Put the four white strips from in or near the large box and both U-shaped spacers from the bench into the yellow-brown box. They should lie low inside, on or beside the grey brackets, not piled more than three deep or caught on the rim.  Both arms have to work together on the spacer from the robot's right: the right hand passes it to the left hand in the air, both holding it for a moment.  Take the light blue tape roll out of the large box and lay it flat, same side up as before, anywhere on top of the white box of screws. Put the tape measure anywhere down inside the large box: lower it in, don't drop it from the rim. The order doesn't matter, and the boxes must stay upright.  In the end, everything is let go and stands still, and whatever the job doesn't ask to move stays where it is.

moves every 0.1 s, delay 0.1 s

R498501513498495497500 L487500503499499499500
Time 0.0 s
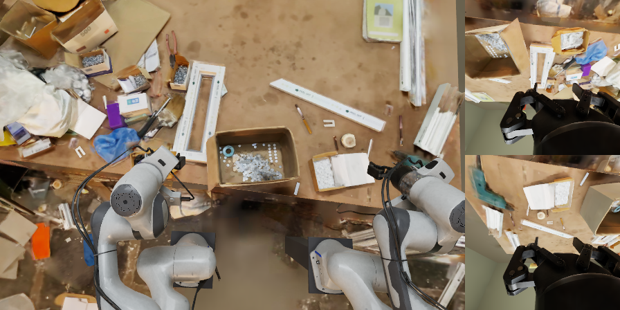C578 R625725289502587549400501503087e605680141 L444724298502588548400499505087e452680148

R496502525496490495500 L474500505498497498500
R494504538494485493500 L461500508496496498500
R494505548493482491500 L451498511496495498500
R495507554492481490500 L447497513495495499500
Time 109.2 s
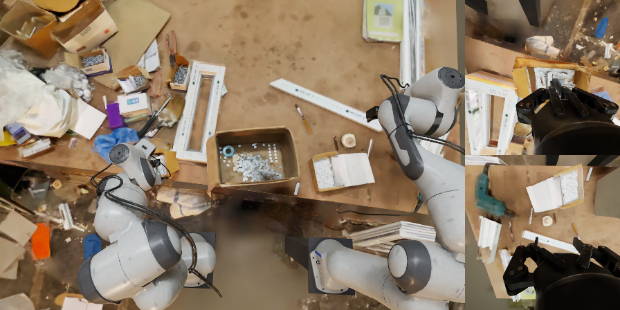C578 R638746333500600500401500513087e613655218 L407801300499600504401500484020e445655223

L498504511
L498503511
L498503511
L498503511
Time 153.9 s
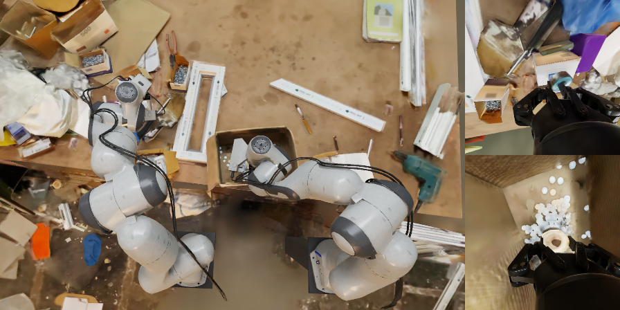C578 R523816306499600500519500598064e585671246 L388790378474590534404478485026e431675259

R506503500 L494510507
R506503500 L494508506
R506503500 L494507506
R506503500 L494506505
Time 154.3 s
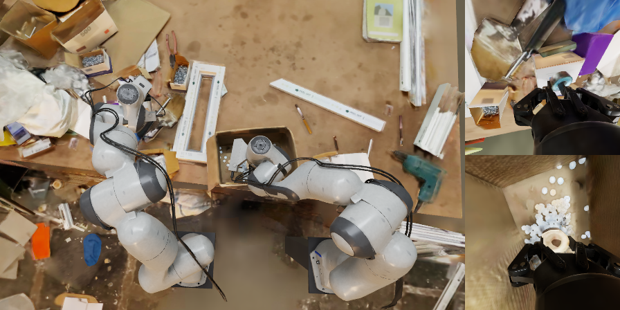C578 R523816306499600500519500598064e584671246 L388794378474590534404478485026e430677261

R506503500 L495504505
R506503500 L495503505
R506503500e494500496 L496502505
R506503500500500499523e494500496 L496502504501500500514
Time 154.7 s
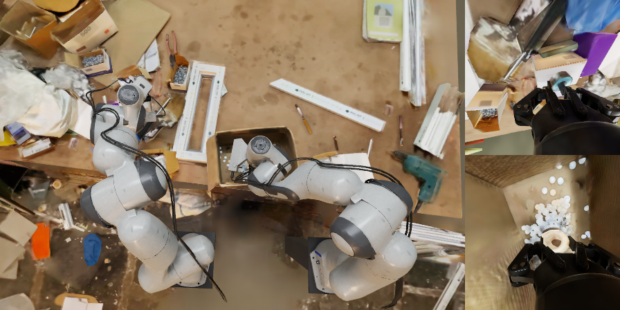C578 R523816306499600500520500598064e584671246 L387795378474590534404478485026e429678262

R506503500500500499523 L496501504501500500505
R506503500500499499523 L496501504501500500505
R506502500500499499517 L496501504
R505499499500499499508 L496499504
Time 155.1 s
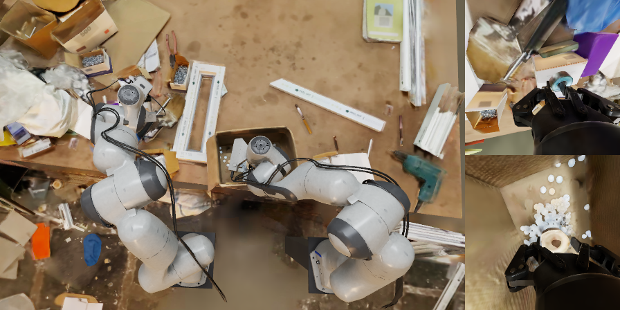C578 R523817307499600500521500598088e583671246 L387796379474590534404478485031e429678263

R504497499 L496498503
R503496499 L497498502
R503496499 L498498501
R503496499 L498498500
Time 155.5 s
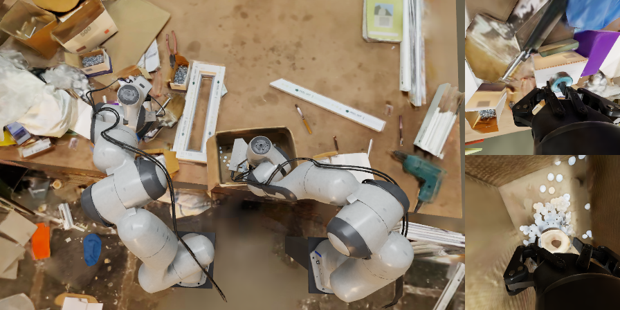C578 R524818307500600500521500598087e582671246 L386796379474590535404478485031e429679263

R504496499 L498499500
R504496499
R504496499
R503496499
R503496499
R503496499
R503496499
R503496499
R503496498
R502496498
R502496498
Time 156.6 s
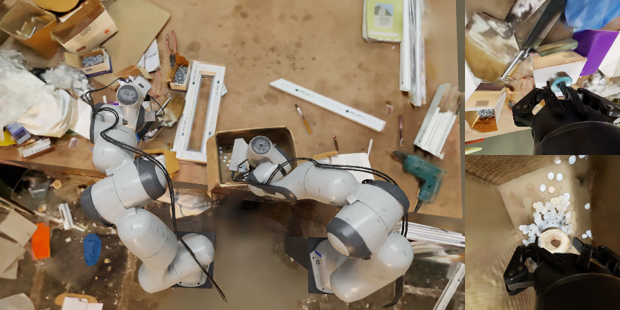C578 R524818307500600500520500598087e582671246 L386796379474590535404477485031e429679263

R502496498
R502496498
R502496498
R503496498
R503497497
R503498497
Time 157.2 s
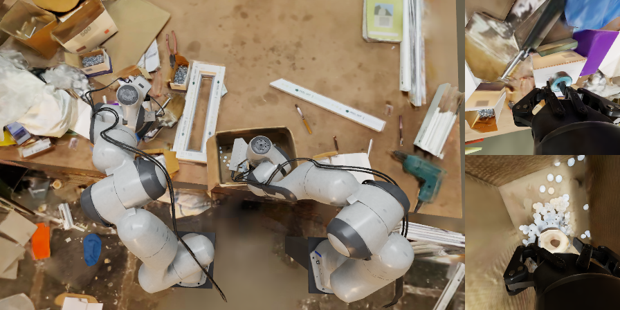C578 R524817307499600501520499598087e582671246 L386796379474590535404478485031e429679263

R503500496
R504500496
R504500496
R504500496
R504500496
R504500496
R503500497
R502500498
